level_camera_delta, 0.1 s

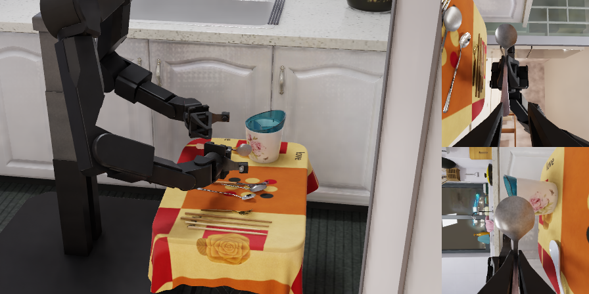R 21 924 1787, 44 5 90, -1 100 -5, 5. L -39 906 1867, 35 0 -94, 1 -100 0, 29. Base. Camera 1052, 0 46 89, 100 0 0

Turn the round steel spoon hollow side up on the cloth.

R490503507504502501495 L503498498499500499501 B500500499
